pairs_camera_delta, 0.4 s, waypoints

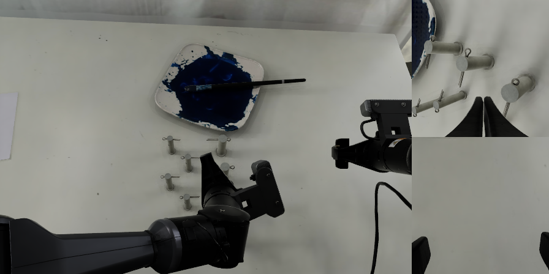R 313 30 684, -2 0 100, 100 0 2, 99. L 29 99 643, 3 -10 99, 32 94 9, 0. Camera 716, 2 -49 -87

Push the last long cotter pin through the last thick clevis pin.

R: position x=+0 y=+0 z=+0 grip=+1 | L: position x=-53 y=-17 z=-1 rotation rx=-4.6 ry=+1.5 rz=-12.6 grip=+40
